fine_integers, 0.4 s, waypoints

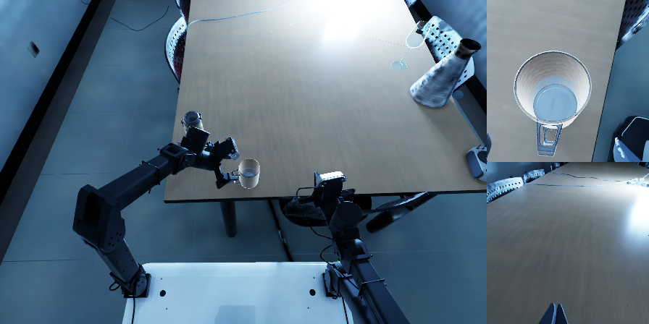R 293 -255 181, 98 17 -13, 18 -98 0, 0. L 350 15 137, 20 -70 -69, -96 -28 1, 85. Camera -84 -24 891, 52 0 -86, 0 -100 0
29264,-25545,18102,-22686,-2026,-19925,0,34962,1487,13746,20190,-14975,8526,8457

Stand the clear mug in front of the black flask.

28823,-26706,18422,-22414,-1856,-20416,0,35323,581,13575,20325,-15134,8119,8498
